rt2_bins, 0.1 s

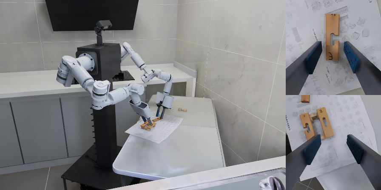R 416 -135 89, 23 40 -89, 87 -50 0, 49. L 436 101 27, -17 -29 -94, -87 50 0, 41. Camera 846 -1413 778, -32 88 -34, 94 34 0

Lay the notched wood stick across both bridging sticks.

0 128 139 126 124 131 127 126 129 130 133 128 128 128 145
